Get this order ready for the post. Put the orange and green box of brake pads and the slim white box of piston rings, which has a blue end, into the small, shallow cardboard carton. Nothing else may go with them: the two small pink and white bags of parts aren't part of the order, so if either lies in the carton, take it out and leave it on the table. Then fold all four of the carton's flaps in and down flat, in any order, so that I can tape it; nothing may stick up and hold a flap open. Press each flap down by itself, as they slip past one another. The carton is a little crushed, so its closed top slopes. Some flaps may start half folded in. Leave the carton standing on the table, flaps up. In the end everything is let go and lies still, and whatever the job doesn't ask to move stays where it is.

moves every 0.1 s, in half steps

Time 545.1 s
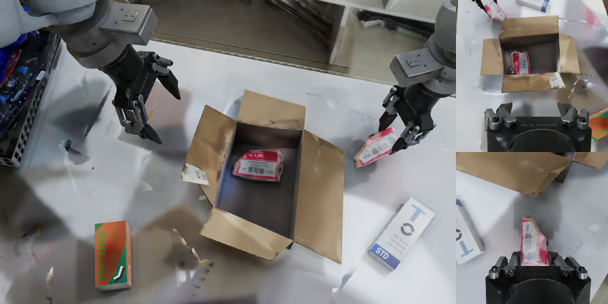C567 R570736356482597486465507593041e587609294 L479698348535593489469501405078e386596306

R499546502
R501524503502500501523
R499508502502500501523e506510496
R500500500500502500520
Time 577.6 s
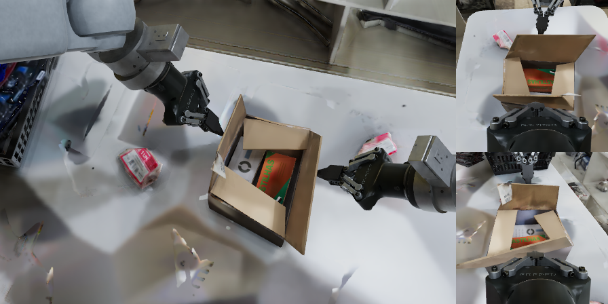C567 R533714335434568532543499590000e627616249 L500710348553583485472501404000e406589316

R433500515491492479500 L542502483501504503500e520504508
R446522516489492476500 L535512484501502503500
R452534517489490474500e452504584 L535514484501502503500
R469542517491492475500e451506575 L530518486500504504500
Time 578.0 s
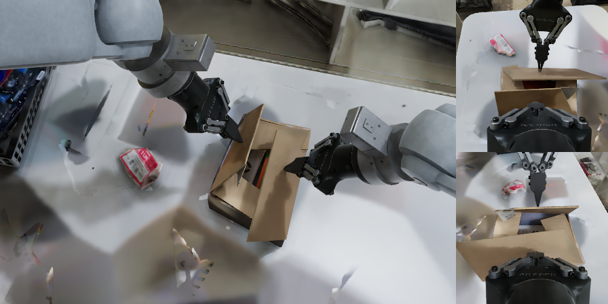C567 R522719338446581523537499593000e620615265 L507712345551585485470501404000e411590318

R481546514490492476500 L529524488
R494540508493496486500 L524526495501502503500
R500528504 L517528496502500505500
R506518500 L516528498
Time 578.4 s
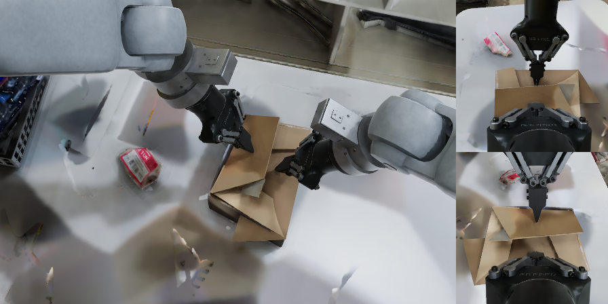C567 R520725340452586518535500594000e614616273 L511717344548586485469501405000e416593320

R505510498e494482510 L514530497501502503500
R513476495e503462497 L507526499
R526450489 L502520501
R519456495 L501512503
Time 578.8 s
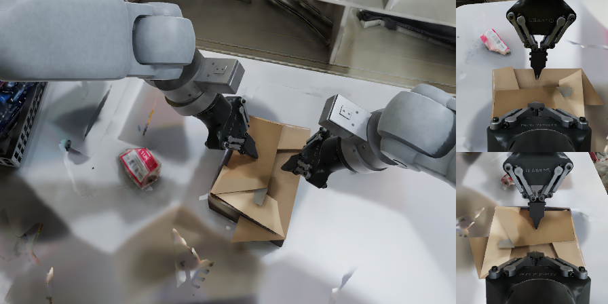C567 R523720339453586518535500594000e615610271 L513722343547587485468501405000e419595321

R523458492 L499506502
R532448485
R540442488e522446464
R535448489503500499540e516448468 L490474504
